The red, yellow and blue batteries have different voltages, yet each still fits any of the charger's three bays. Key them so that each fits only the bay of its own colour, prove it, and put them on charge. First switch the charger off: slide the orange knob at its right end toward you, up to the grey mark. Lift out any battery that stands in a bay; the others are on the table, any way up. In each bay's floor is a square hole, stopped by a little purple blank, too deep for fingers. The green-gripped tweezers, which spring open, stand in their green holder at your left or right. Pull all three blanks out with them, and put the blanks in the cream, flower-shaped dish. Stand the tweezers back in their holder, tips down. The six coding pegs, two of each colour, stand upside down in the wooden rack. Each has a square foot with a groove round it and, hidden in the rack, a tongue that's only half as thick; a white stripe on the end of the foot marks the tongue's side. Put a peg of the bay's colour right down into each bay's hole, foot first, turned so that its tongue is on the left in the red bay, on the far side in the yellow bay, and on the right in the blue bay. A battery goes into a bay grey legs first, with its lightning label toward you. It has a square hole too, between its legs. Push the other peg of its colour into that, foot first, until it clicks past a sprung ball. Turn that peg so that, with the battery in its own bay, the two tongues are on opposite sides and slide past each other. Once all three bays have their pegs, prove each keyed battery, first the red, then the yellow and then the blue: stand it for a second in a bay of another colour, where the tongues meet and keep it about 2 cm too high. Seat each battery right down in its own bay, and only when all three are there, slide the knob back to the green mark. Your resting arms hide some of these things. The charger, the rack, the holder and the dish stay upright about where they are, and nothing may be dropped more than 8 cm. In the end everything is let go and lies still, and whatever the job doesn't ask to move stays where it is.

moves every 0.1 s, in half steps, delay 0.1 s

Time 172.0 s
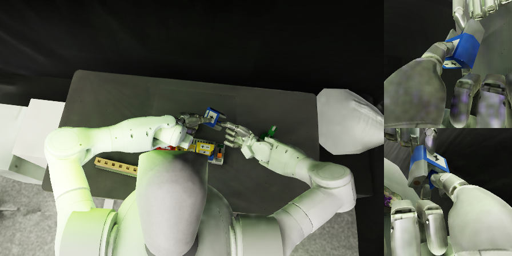C569 R533761354411462526532409473009e604699282 L519756356594533508467586539029e411699308

R496498500
hold
hold
R498498500500500500516
R498498500500500500516
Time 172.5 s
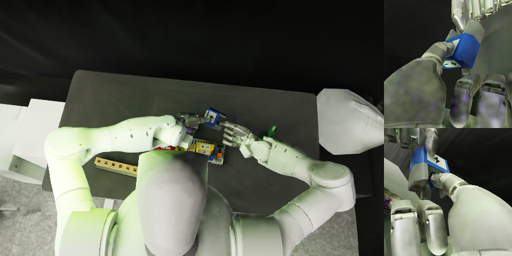C569 R532760355411462526531409474009e604699282 L519756356594533508466586539029e411699308

R498498500500500502510
hold
hold
hold
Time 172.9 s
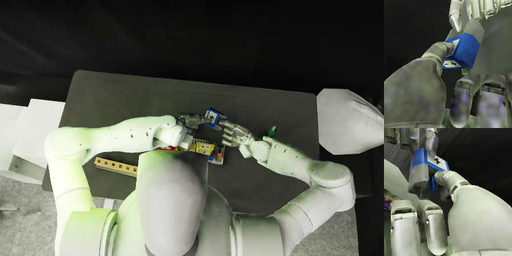C569 R531760355411461525532409474020e604699283 L520756355594533508467586539029e411699308

hold
L492496502
L486492505
R530516493 L473484489517520515490
R559530483 L465478472533540531490
R549502486519490481500 L461472472539544532490e490398494
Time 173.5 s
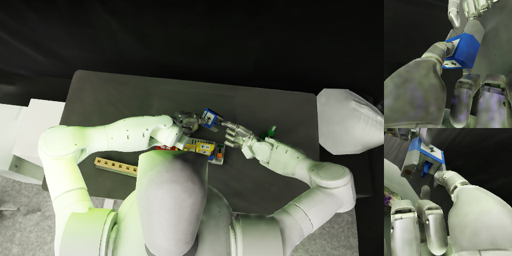C569 R534761354411461526532409473020e604699282 L516754354593537503465582545029e408695307

R528470493540478464500 L461474472539544532490e496396490
R524458499546478462500 L463472472539544532490
R524460497544478462500 L463474470538544534490
R522460497544478462500 L461478472538542534490
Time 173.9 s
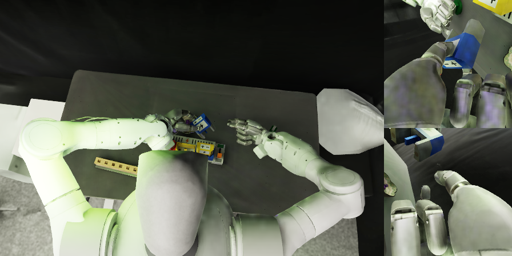C569 R542757352402481503515414451020e608695277 L507748346576564487471551581029e406672304

R522460497546478462500 L463482472537542532490e513414471
R524460497546478464500 L463494470537544532490e523416473
R524460497544478464500 L463500470539546532490
R522464497544478462500 L463514468539544532490
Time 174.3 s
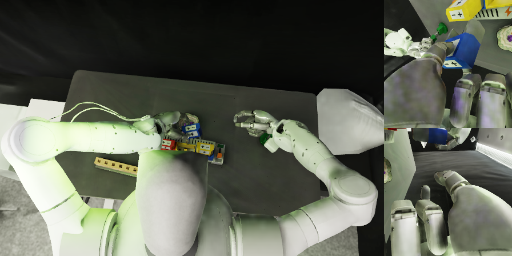C569 R547748351402513484503433425020e611689272 L498746339552585487493519598029e409656299

R522466497546478462500 L465524470537544532490
R522480495546478462500 L479514483521524519490
R522494495544478462500 L496502496504504504490e518484495
R522512497544476462500 Le514490497
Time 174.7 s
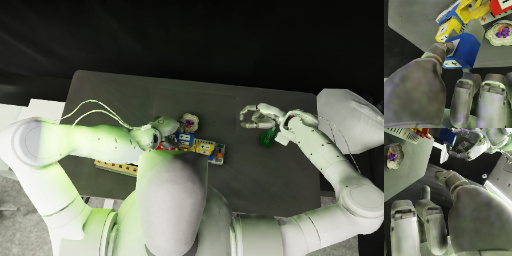C569 R552744349415549478502463407020e613686266 L493749334534594496514499599029e414648296

R522524497544476464500
R520540495544478464500e505512486
R520552495544478462500e505514486
R512532495523488479500
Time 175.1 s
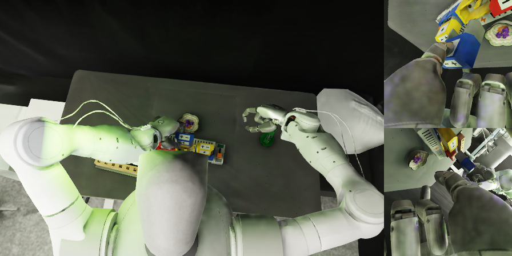C569 R557751349438577487514495401020e614686264 L493749334534594496514499599029e415647296

R502506498
hold
hold
L502520500
L502540502
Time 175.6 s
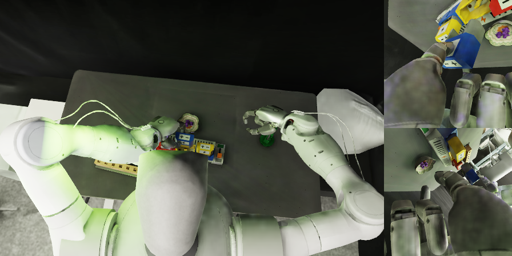C569 R558753348442581490517500401020e614687263 L493750335534594496515499599029e416648297

L502548500496500502490
L502548500
L504548500
L504548498498498500490
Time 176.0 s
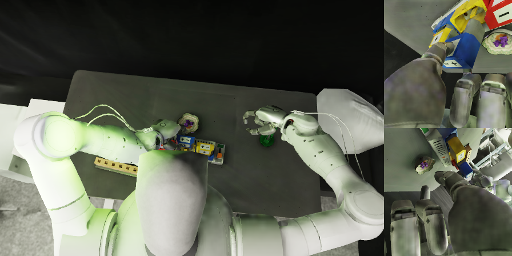C569 R558753348442581490517500401020e614687263 L493760335533594495514501599029e420653302

L500538498
L500528498e521512511
L500526500e523512511
L500530500
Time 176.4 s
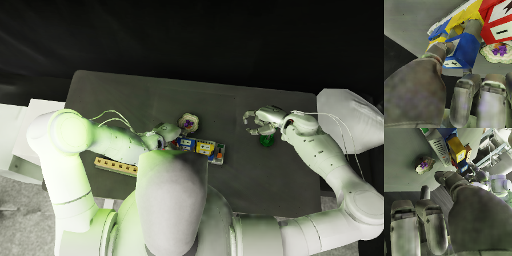C569 R558753348442581490517500401020e614687263 L494767335533594494514501599029e424658305

L500524498
L500514500
L500506500
hold
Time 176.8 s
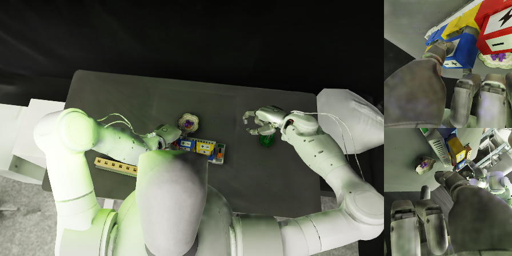C569 R558753348442581490517500401020e614687263 L494771335533594494514501599029e426661307

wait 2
L500500500500500500526
L500500500500500500526
L500500500500500500520
hold
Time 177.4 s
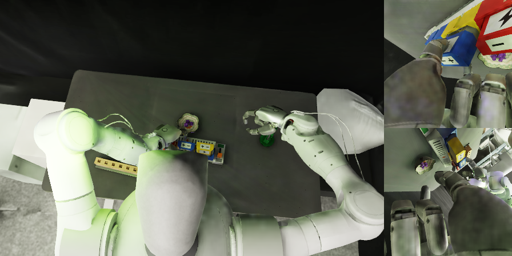C569 R558753348442581490517500401020e614687263 L494771335533594494514501599048e426661307

hold
hold
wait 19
L500500500500500500460
L500500500500500500460
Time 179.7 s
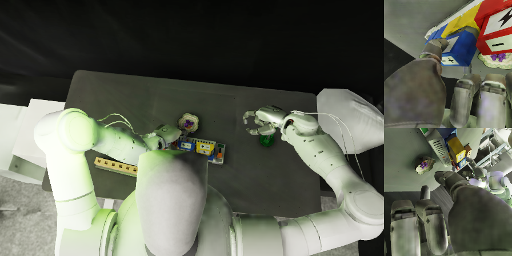C569 R558753348442581490517500401020e614687263 L494771335533594494514501599040e426661307

L500500500500500500473
L500500500500500500473
L500500500500500500473
R467508475500512504537
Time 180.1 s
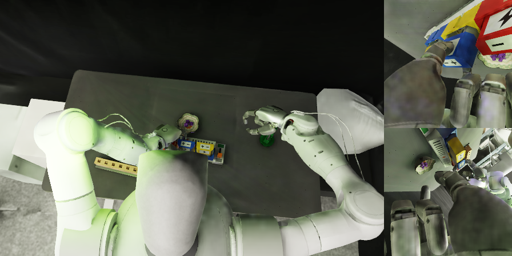C569 R558753348442581490517500401020e615687262 L494771335533594494514501599029e426661307

R434518451500522506537
R431522445500524506516
R429520445500526506500
R429520445498526508500 L500466500
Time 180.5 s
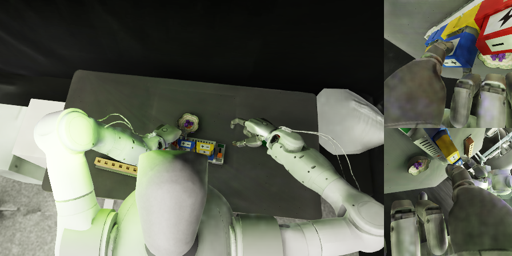C569 R544757338438579500501501400056e616689256 L494771335533594494514501599029e425660307

R429522445500524508500 L500430500
R436532463500518504500 L500420502
R443540479498512502500 L500418502
R467522489 L451452516
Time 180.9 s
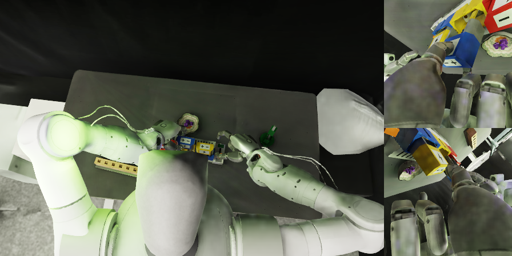C569 R530763329436576511485501401056e616690257 L494758335533594494514502599029e420652301

R492504496 L399486534502500500490
L384496537502498502490
L384494537
L384494537504500500490
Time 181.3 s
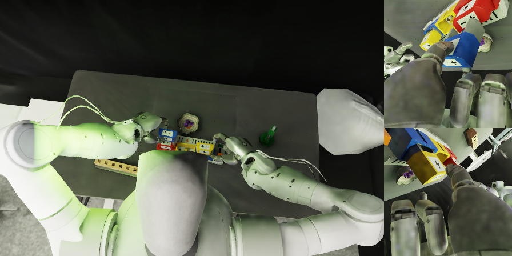C569 R527765328435576511484500401056e615691261 L473754341532595495514501599029e408648293

L386496537
L437496521
L488498505
hold
